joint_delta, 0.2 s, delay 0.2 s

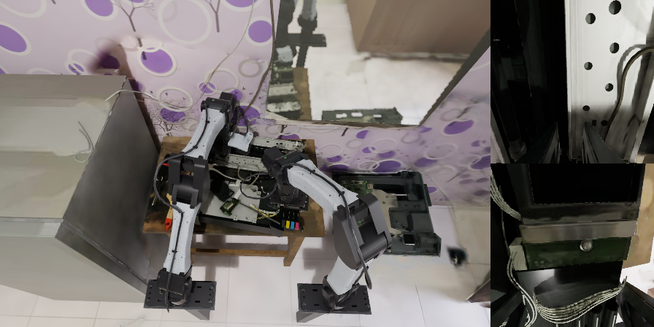R joints 31 98 73 -70 6 40, 255 -98 91, -1 -12 -99, -15 -98 13, 74. L joints -13 139 132 -81 0 85, 468 125 83, 5 0 -100, -99 14 -5, 22. Camera -136 25 965, 53 2 -84, 3 -100 -1

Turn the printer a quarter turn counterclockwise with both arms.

R503503512486497498459 L499507519485500501478
